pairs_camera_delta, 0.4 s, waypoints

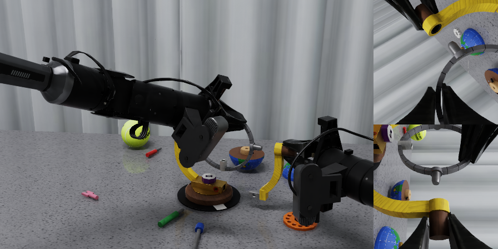R 172 44 731, -47 -24 85, -5 -96 -29, 17. L 84 -5 752, 84 15 52, -46 71 54, 6. Camera 391, 0 -95 -32

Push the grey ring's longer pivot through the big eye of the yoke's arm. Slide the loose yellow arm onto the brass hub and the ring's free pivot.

R: position x=+0 y=+0 z=+0 grip=-17 | L: position x=-10 y=+0 z=+5 rotation rx=+0.0 ry=-0.1 rz=+0.1 grip=-6
